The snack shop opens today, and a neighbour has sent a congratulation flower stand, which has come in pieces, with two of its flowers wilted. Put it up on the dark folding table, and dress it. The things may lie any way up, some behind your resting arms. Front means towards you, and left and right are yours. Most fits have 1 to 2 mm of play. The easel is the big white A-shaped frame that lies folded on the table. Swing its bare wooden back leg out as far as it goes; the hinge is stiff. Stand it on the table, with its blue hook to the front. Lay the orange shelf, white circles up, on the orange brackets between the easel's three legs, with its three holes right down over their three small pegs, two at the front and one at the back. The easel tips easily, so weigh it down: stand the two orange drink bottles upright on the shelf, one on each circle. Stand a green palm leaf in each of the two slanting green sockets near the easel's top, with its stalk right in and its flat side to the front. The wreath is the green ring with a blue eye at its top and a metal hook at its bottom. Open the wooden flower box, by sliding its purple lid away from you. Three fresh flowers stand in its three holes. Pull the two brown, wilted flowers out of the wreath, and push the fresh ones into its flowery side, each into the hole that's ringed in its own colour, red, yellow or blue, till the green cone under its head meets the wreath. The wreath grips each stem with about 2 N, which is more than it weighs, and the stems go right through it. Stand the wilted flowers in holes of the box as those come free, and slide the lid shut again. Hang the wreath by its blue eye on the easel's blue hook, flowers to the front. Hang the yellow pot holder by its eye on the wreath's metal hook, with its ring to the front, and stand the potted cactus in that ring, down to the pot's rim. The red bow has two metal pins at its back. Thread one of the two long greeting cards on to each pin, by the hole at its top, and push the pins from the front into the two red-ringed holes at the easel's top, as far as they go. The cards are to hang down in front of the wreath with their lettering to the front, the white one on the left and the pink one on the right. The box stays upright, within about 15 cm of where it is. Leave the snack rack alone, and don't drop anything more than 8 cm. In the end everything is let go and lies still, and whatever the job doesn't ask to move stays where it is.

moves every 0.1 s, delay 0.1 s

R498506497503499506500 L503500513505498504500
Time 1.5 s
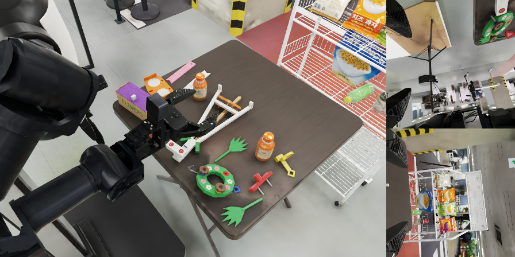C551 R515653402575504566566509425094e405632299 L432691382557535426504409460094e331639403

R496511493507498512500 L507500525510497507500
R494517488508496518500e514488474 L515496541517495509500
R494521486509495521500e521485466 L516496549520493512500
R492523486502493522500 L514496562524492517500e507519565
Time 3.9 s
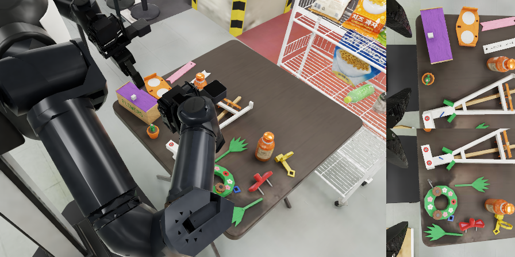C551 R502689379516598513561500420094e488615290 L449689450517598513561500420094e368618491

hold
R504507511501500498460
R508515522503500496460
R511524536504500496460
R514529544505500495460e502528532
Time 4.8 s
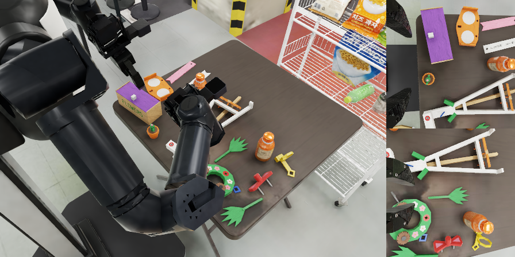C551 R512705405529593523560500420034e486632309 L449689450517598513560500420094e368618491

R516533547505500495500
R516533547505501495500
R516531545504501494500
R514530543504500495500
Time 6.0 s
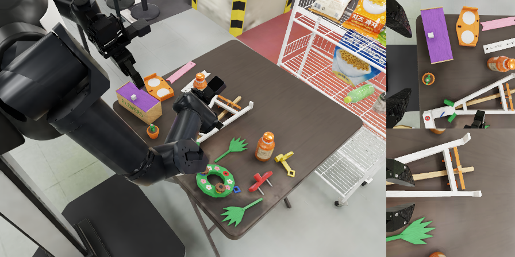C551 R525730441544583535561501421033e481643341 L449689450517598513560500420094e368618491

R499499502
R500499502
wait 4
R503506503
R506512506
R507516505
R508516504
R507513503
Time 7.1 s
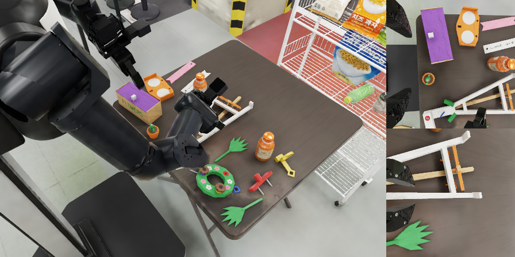C551 R527734444544583535561502421033e481643345 L449689450517598513560500420094e368618491

R506509502
R504507502
R504507502
R503507502
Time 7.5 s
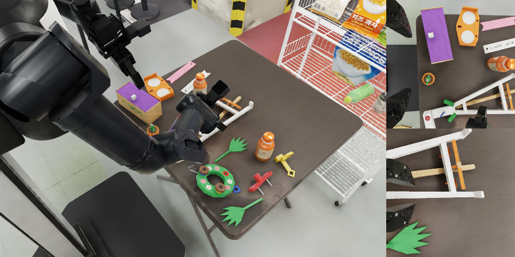C551 R529738445544583535561502421033e481643349 L449689450517598513560500420094e368618491

R504506502
R504506502
R504506502
R502504501500501500468
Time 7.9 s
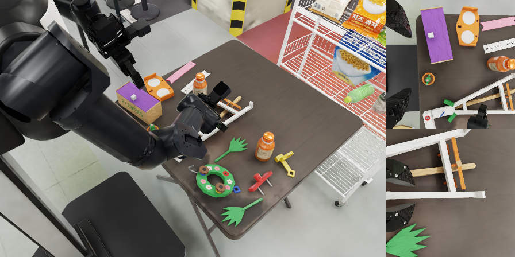C551 R531740446544583535561502421033e481642352 L449689450517598513560500420094e368618491

R501502500500501500468
R500501500500500500476e505497500
R500501499500500501488e506497500
R501500498499499500488
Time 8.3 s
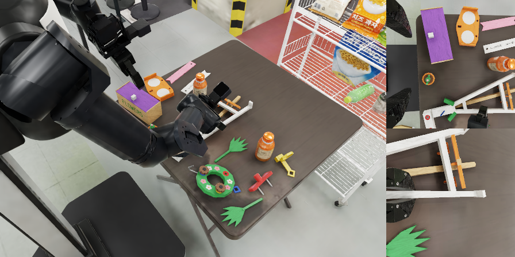C551 R531741447543583535560502420014e481642353 L449689450517598513560500420094e368618491

R501500498499500500488
R501501498
hold
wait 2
R500487499 L508499500493499497460
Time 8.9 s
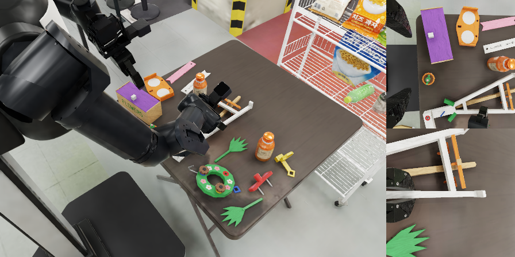C551 R531741447543583535561502420014e482641353 L449689450517598513560500420094e368618491

R500473499 L516497500487497494460
R498463503506503503490 L525495508482494492460
R493462505510505507490 L531494505477494491460
R488474502513508510490 L533493509476494490471
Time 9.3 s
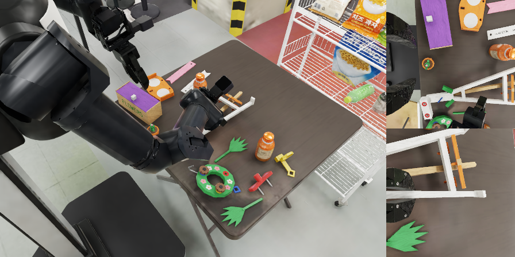C551 R530731446541584536558506419014e484641347 L457687448526596490562476425057e364615493

R487482502516509512490 L533493508476494490483
R485488500516510514490 L531494509476493490491
R488488498515511513490 L531495508476493490500
R488487501516511513490 L530496506476494491500
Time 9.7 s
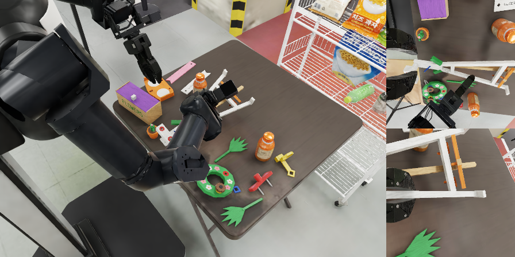C551 R524725446532582548543533416014e481644336 L470684450542582460561442445035e363613494

R487489500516510513490 L531496505476494491500
R488488499516511513490 L528496505479495492500
R489488498515511513490 L523498505482495494500
R488488499516511514490 L518498503487497495500
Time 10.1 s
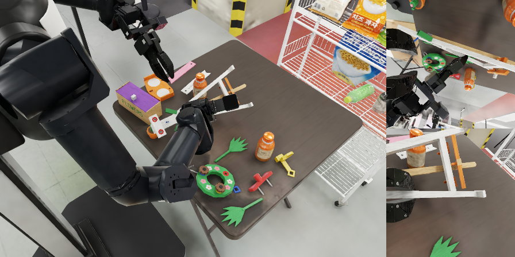C551 R519721446525575561521558421014e474647328 L482681451554559440555421472035e368617492

R488488500516511514490 L512500503491498497500
R487488500516510513490 L506500502496499499500
R486487500516510513490e472507489 L503500501
R487487499515511513490e471507491
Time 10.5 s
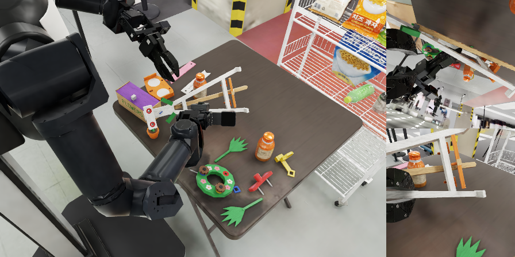C551 R514717446522564574497576435014e466649322 L486681451558550436552417482035e373620490

R487487499515511514490
R488488499516511514490
R488488499516511513490
R487489499515511513490
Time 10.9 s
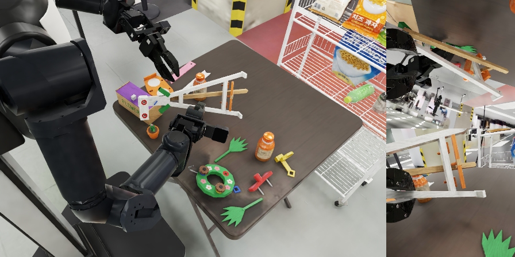C551 R508712446522551583472585455014e455651319 L486681451558550436552417482035e373620490

R487488499515510513490
R488487499516510514490e484500493
R488488499516510514490e486499493
R486490499514510513490
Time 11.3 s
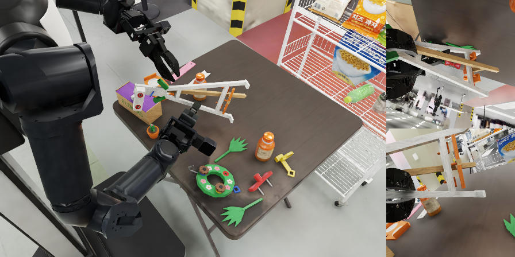C551 R504707445527536589450584481014e446651317 L486680451558550436552417482035e373620490

R485490499514510513490
R486489499514510513490
R489490498514509512490e493498495
R491493498510507508490e503498493
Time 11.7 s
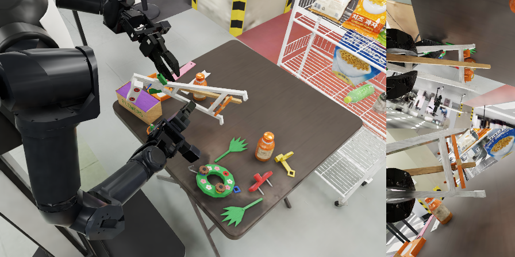C551 R498703445535523591434575506014e439651317 L486681451558550436552417482035e373620490

R493497499506504505490
R496495502504501503490
R498497501
R499497501
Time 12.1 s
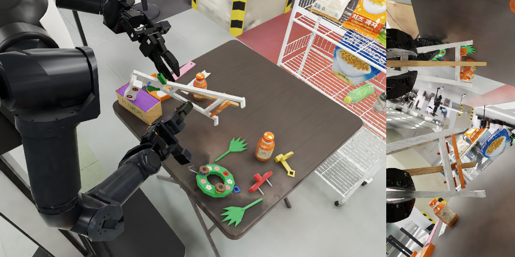C551 R496702445538519591429569515014e439651316 L486681451558550436552417482035e373620490

R500497501
R500497501
R500497500
R500497500
R500498501
R500498501
R500498500
R501497500
R501497501
R500497501
R500497501
R500497501
R501497500
R501497500
R500499500
hold
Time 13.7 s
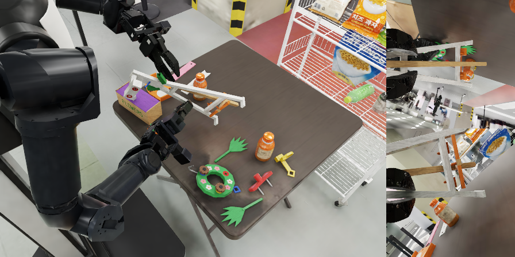C551 R496702445538519591429569515014e439651316 L486681451558550436552417482035e373620490

L507505493
L515511486500499500500
L515511483
L511511486
L509509490
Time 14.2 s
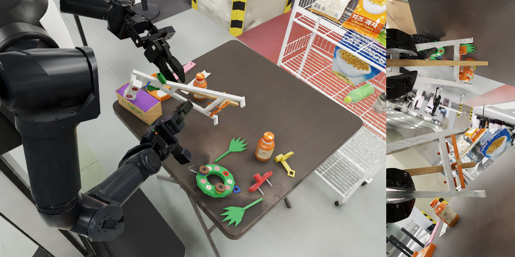C551 R496702445538518591429569515014e439651316 L491684447558550436552417482035e377623488

L508508489
L504505493500500500465
L501503497500500500465
L500501500500500500473
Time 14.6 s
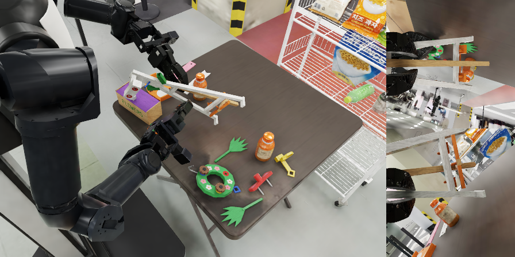C551 R496702445538518591429569515014e439651316 L494687444559550436552417482021e380625486

L499500500500500500487
L499500500500500500487
L500500499500500500487
L500499503502497500490
L499499507504494499490
L498497512507490497490
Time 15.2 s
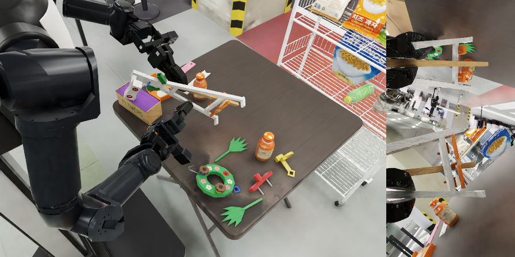C551 R496702445538518591429569515014e439651316 L494687444560551439553417482014e377625486

L498496516509486497490
L497494517509485497490
L496494517509486497490
L496494515509487497490
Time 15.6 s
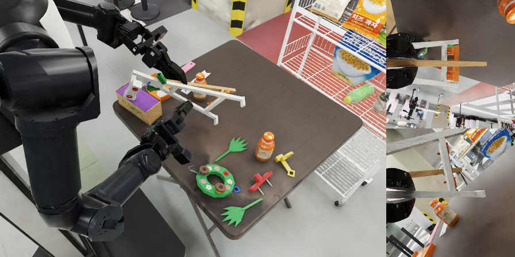C551 R496702445538518591429569515014e439651316 L493685449572555457553417482014e365625486

L495494514508488497490
L495494513507489497490
L495494512507489498490
L496495510506491498490
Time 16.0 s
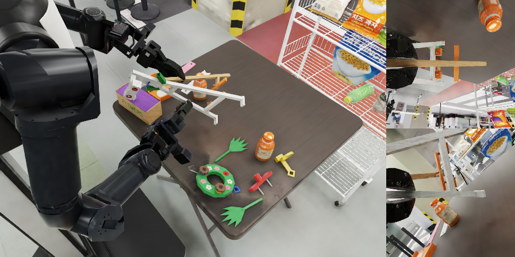C551 R496702445537518591429569515014e439651316 L492683454580555476552417482014e357625485

L496496508505493498490
L497497506503496499490
R502502499 L498498506502497500490
R502502499 L499499506e497502497
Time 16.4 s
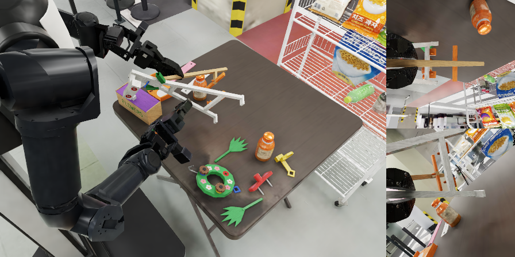C551 R495701445537517591429569515014e439651316 L491682455582555485552417482014e354626483

R503502498 L499499505
R503502498 L500499505
R504502498 L500499505
R504502498 L500499505
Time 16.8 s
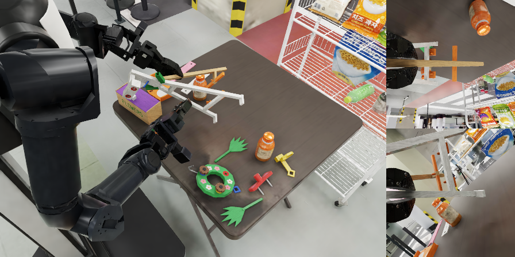C551 R495701445537518591429569515014e439651316 L491682455582555486553417482014e353627482

R504502498 L500499505
R504502498 L500499505
R504502498 L500499505
R504502498 L500499505501499499514
R504502498 L500499505501499499514
R503502498 L500499505501499500512
R497498501e512498494 L499499502500500500506
R496495506498495494490e521498493 L488491503
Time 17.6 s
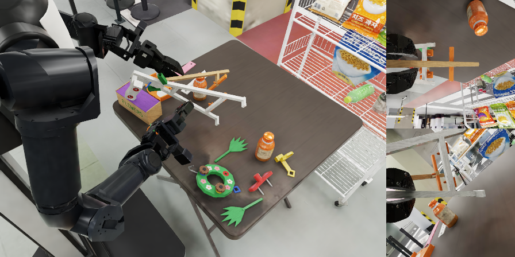C551 R497702444539519590429569516014e440651315 L491682457583555488552417482025e352626482

R495492512496490488490 L477484504
R495487517496487485490 L465484504500502500500
R496488517494485483490 L458486502499504499500
R496487517494485482490 L452505502498507499500
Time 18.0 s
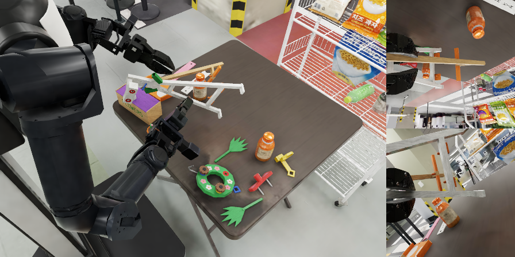C551 R496700448529519594441581502014e449650314 L480677459583554486551416481026e344618485

R496485517495485482490 L450522499497511498500
R495487517494484483490 L454529501497510499500
R496488517494485483490 L460527502498508500500
R496486517494485482490 L472518500499506500500
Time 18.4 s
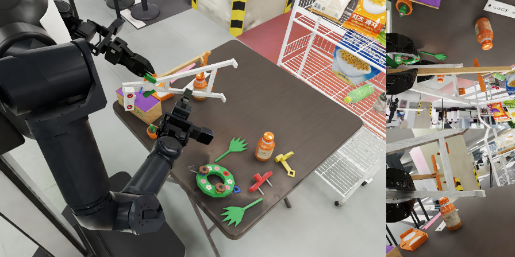C551 R495696454514523596465592483014e460648315 L463683458582550473545413478026e335606487

R494487516494485482490 L479515501499505500500
R496487516495485482490 L490507500
R496488516494485483490 L495504502
R497490514493485483490
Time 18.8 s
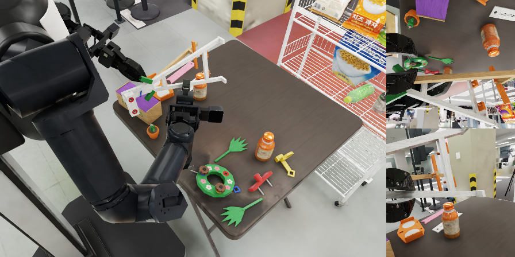C551 R494692460501530595494595470014e471646319 L456687458581549468543413477026e334604488

R498490513494485482490
R498490512494485482490
R498492511494485483490
R499493509494485482490
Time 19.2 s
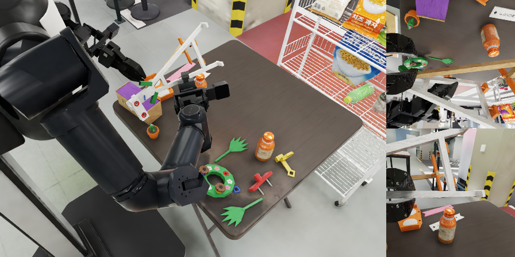C551 R493689464490541591525589463014e482641324 L456687459581549468543413477026e334603488

R500493508493485482490
R500494507493485482490
R500494507494486482490
R500496506494486482490
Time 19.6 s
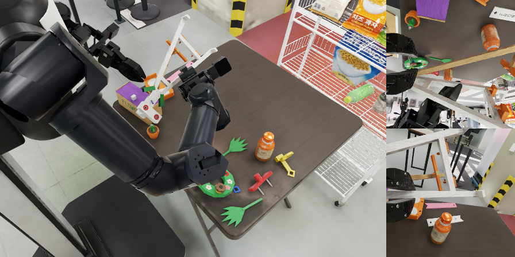C551 R493687467483553583554575463014e491636331 L456687458581549467544413477026e334603488

R500496505493485482490
R500494506493485482490
R500493507494486483490
R499495507494486483490
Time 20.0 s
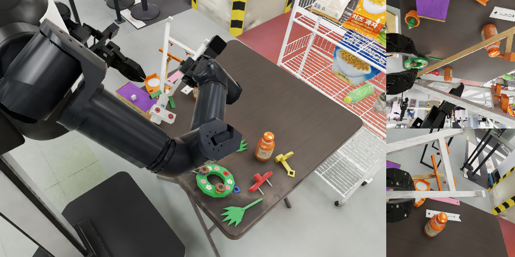C551 R493686469482565574578555471014e499629340 L456687458581549467543413477026e334603488

R500496506493485482490
R501495505493485482490
R501495505494485482490e506485526
R500497503494486482490e504486525
